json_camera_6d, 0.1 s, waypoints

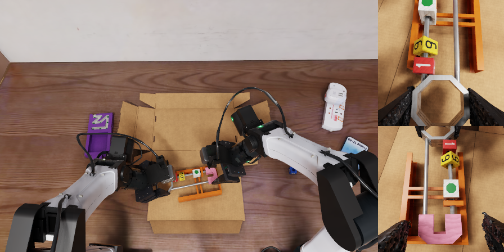R 69 132 780, -63 49 60, -21 -86 47, 73. L -75 178 789, 64 29 72, 20 83 -52, 52. Camera 818, -1 -50 -87
{"right": {"position": [0.069, 0.132, 0.780], "rotation": [-0.747, -0.169, -0.643, -0.213, -0.855, 0.472], "gripper": 0.073}, "left": {"position": [-0.075, 0.178, 0.789], "rotation": [0.744, -0.475, -0.469, 0.204, 0.831, -0.518], "gripper": 0.052}}

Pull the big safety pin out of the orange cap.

{"right": {"position": [0.069, 0.149, 0.794], "rotation": [-0.764, -0.189, -0.617, -0.192, -0.846, 0.497], "gripper": 0.072}, "left": {"position": [-0.075, 0.179, 0.789], "rotation": [0.738, -0.475, -0.480, 0.207, 0.835, -0.510], "gripper": 0.011}}
